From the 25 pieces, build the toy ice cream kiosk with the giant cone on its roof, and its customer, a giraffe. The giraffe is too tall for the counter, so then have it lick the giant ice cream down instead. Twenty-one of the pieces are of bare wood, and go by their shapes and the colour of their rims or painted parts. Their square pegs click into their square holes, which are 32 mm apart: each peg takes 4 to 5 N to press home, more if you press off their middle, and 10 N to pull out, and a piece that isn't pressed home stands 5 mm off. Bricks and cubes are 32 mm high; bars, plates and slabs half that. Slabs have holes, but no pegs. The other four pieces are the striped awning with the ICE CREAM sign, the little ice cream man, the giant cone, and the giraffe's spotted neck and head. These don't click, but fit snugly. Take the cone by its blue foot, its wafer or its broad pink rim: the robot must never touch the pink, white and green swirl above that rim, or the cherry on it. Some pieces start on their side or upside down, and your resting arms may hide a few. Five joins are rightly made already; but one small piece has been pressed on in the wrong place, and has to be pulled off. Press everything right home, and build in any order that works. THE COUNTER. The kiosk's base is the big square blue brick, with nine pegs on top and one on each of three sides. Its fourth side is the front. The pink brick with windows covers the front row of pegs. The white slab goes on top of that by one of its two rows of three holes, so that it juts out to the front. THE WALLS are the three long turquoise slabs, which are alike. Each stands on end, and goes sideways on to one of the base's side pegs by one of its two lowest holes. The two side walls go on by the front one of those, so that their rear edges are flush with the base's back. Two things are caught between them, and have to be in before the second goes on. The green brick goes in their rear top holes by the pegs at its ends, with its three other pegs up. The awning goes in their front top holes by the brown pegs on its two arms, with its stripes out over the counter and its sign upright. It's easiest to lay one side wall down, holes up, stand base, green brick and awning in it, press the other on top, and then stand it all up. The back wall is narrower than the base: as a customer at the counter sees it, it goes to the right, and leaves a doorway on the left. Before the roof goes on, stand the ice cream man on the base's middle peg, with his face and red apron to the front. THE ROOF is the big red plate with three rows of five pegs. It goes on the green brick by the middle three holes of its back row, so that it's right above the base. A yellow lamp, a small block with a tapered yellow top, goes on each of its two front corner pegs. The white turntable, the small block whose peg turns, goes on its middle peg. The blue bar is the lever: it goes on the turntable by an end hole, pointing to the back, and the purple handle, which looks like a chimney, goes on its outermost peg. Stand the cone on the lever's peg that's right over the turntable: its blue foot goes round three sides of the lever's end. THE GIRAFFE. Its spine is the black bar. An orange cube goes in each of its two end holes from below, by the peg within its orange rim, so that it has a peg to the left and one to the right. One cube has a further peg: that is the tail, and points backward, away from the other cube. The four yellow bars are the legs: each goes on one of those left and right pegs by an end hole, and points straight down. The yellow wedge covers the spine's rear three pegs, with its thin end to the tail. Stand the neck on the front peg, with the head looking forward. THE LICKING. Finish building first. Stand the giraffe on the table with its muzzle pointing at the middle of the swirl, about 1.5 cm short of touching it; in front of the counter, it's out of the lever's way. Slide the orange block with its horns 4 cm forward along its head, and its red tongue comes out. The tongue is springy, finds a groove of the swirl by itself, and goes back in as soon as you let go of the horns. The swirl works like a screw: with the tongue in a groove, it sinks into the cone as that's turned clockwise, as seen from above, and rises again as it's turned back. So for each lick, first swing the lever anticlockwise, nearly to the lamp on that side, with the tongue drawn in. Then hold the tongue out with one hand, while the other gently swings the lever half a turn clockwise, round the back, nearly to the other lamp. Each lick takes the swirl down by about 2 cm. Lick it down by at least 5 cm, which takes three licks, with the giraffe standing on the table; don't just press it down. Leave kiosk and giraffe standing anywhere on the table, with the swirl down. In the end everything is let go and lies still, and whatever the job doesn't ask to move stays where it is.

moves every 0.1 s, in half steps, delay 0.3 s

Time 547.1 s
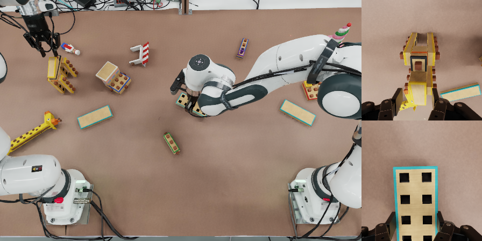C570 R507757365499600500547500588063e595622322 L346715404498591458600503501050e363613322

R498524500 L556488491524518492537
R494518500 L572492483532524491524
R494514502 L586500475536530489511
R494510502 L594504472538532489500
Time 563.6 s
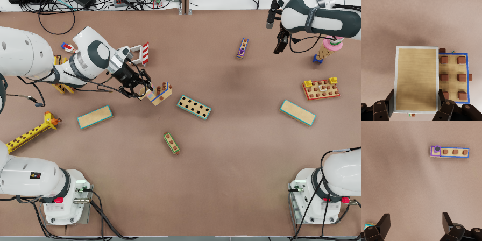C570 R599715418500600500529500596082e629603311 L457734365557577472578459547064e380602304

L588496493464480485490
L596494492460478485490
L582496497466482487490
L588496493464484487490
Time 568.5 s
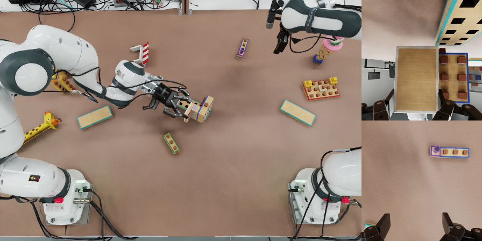C570 R599715418500600500529500596082e629603311 L505735347585526454547500588064e389625331

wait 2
L500500502
L500504502
L500504502
L500504502
L500504500
L502504500
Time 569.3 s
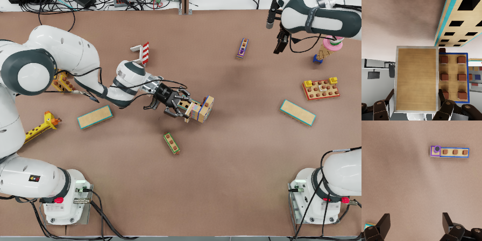C570 R599715418500600500529500596082e629603311 L505736347585526454547500588064e389626332

L500504500
L500504500
hold
L500502498
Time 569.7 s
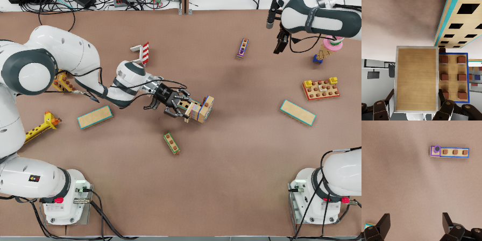C570 R599715418500600500529500596082e629603311 L505736348585526454547500588064e389626332

L500502498
hold
hold
L500502500
hold
L500502500
L500504498
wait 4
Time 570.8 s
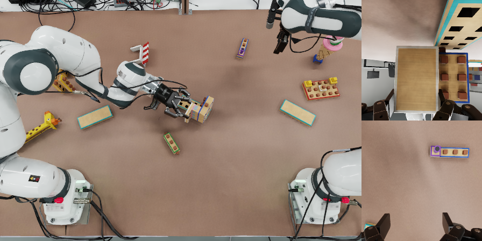C570 R599715418500600500529500596082e629603311 L505737347585525454547501588064e389627333

hold
L500502500
L498504500
L498504500
L498506500
L498506500
L498508500
L500508500
L500508500
L500508500
L498508500
L498508500
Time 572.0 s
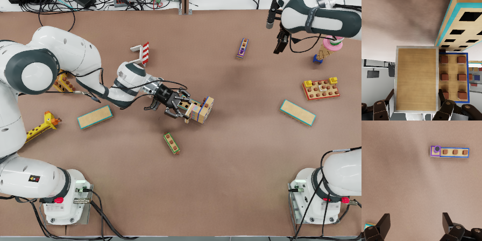C570 R599715418500600500529500596082e629603311 L505738348585525454547502588064e390628333

L498508500
L498508500
L498508500
L498508500
L498508500
L498508500
L498506500
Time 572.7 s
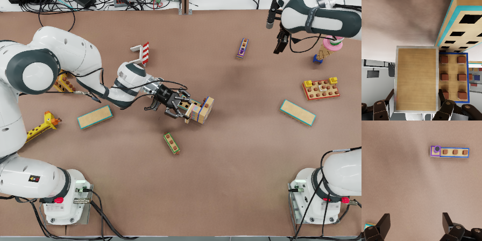C570 R599715418500600500529500596082e629603311 L506738348585525454547501588064e390628333

L498506500
L498506500
L498506500
L498506500
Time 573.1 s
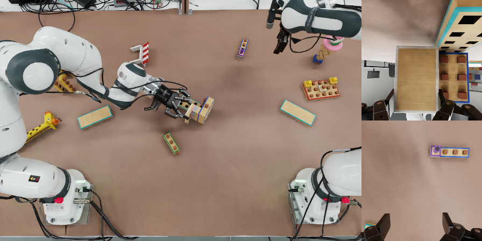C570 R599715418500600500529500596082e629603311 L506739347585525454547501588064e390628334

L498506500
L498504500
L498504500
L498504500
hold
L498510500
L498514500
L498520500
L498524500
L498526498
L500530498
L500530498
